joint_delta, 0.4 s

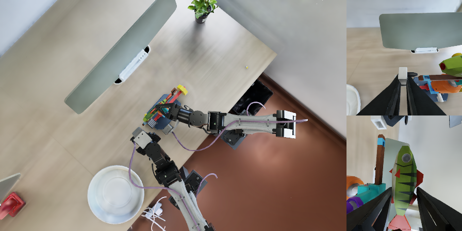R joints 37 73 46 18 15 -91, 362 -2 304, 92 36 -14, 11 11 99, 47. L joints -18 66 50 -12 -12 -7, 369 137 264, 89 -7 -46, -7 -100 2, 10. Camera 240 50 1176, 7 -7 -100, -75 -66 0

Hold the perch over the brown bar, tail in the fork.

R497495499522475493456 L496510513498492493490
